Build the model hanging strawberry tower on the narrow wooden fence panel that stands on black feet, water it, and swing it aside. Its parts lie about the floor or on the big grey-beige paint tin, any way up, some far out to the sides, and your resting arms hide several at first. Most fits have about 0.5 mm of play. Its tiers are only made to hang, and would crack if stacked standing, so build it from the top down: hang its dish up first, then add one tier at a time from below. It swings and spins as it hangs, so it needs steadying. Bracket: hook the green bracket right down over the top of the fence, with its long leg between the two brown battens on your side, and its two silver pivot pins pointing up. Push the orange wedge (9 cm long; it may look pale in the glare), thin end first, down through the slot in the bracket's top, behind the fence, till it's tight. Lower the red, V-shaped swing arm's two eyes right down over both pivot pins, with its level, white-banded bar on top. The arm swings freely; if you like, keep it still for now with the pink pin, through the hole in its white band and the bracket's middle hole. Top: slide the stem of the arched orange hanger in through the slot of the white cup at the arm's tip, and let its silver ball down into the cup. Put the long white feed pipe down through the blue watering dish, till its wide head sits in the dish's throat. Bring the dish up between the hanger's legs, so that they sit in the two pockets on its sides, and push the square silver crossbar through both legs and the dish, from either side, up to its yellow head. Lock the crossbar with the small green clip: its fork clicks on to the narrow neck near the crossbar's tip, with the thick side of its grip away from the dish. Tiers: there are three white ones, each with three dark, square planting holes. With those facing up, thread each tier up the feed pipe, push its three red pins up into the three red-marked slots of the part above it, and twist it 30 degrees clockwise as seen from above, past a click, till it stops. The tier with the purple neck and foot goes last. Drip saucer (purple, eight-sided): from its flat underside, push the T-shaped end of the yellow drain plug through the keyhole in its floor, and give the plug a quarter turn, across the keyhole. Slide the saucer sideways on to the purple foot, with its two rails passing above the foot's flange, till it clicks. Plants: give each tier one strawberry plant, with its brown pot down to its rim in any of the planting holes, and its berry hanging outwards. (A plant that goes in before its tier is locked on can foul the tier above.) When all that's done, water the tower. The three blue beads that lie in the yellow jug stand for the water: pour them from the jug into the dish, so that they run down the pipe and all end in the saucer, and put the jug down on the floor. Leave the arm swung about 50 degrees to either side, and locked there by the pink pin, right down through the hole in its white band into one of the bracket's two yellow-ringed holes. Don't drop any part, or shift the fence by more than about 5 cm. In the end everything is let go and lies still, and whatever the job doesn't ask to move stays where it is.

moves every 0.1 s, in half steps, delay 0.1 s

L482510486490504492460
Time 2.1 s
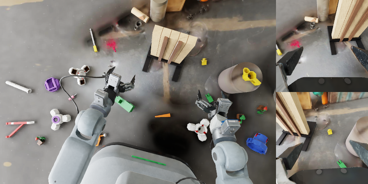C586 R574688264505561579600500494102e576627115 L476684288533558575592498461101e417629148

L462520471481510482460
L438526466481510484460e430464501
L433534464482508486472e430460501
L438536460482506488484
L436536461483506490493
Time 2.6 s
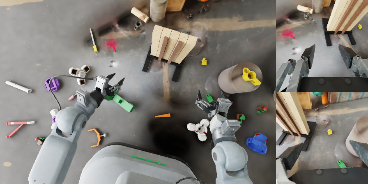C586 R574688264505561579600500494102e576627115 L467689280547562563587478456049e405623149

L438534460482506488500
L436534461484506487500e443460511
L438536460485506489500e444460514
L436542459483508490500
L440542460482506488500
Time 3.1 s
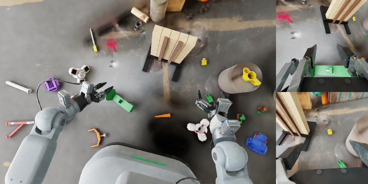C586 R574688264505561579600500494102e576627115 L454696270559563550580462454045e393614150

L437542463483506490500
L441544462482506488500
L440546466484506487500
L462532479490502494500
L469534483491502496500
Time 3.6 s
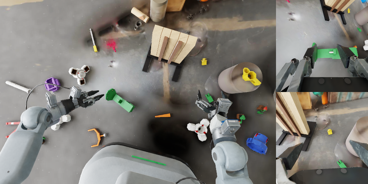C586 R574688264505561579600500494102e576627115 L442704262569562538572448454045e386610156

L477532481492504492500e486500533
L469538483490502492500
L480526487493502496500
L488522495495502497500
L493522496
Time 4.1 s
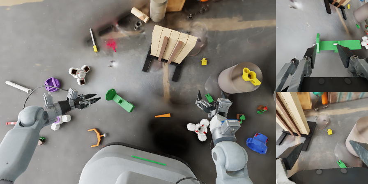C586 R574688264505561579600500494102e576627115 L436711258573560532568440457045e384611162

L493524496496502499500
L495520495
L494516500497500497500
L495516497
L495518497498500499500
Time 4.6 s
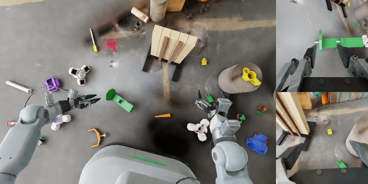C586 R574688264505561579600500494102e576627115 L434716257575560529566438457045e384613166

L497516495497502497500
L498510499
L496506499
hold
hold
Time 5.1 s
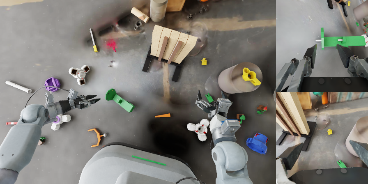C586 R574688264505561579600500494102e576627115 L434718257576559528565436458045e385615168

L515520502498500500482
L528540505498500500482
L536546505500498500487
L528540505
L522532505
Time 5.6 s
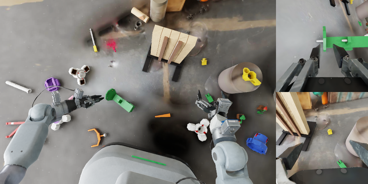C586 R574688264505561579600500494102e576627115 L439725257576559528565437458028e389619170

L518524508
L518518506
L516512504
L512510505
L512510505
